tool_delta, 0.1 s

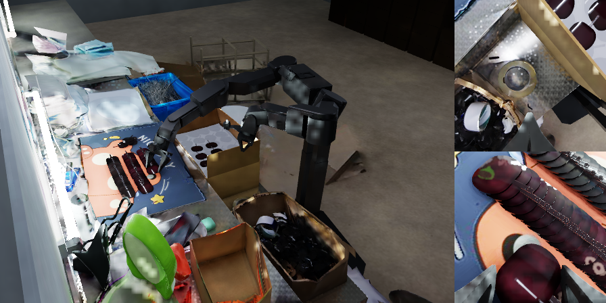R -327 1085 1458, -36 76 -53, -91 -15 40, 57. L 65 947 1401, -21 98 6, 26 -1 97, 0. Camera 1116, 0 56 83, 100 0 0

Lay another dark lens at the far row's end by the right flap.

R520505489498503499497 L500500500500500500500
